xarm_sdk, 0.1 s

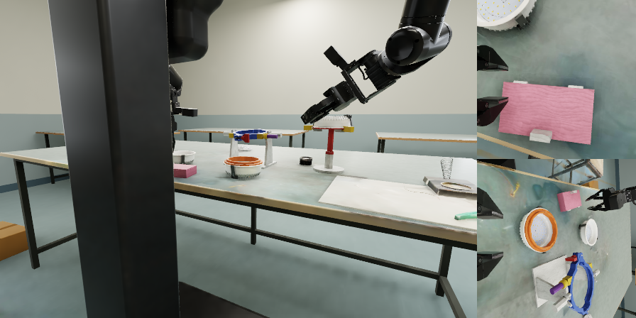R 270 -293 205, 14 81 -57, 99 -17 0, 39. L 203 233 79, 5 2 -100, -97 -26 -5, 31. Camera -479 -451 212, 87 47 -18, 47 -88 0
right.set_servo_cartesian([270.3, -293.3, 204.6, -179.6, -54.9, 79.9])
right.set_gripper_position(312)
left.set_servo_cartesian([203.4, 232.6, 78.8, -177.2, 0.2, -75.1])
left.set_gripper_position(246)

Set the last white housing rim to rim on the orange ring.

right.set_servo_cartesian([270.3, -293.2, 204.7, -179.5, -54.9, 79.7])
right.set_gripper_position(316)
left.set_servo_cartesian([236.1, 251.1, 82.7, -174.7, 0.2, -71.7])
left.set_gripper_position(253)
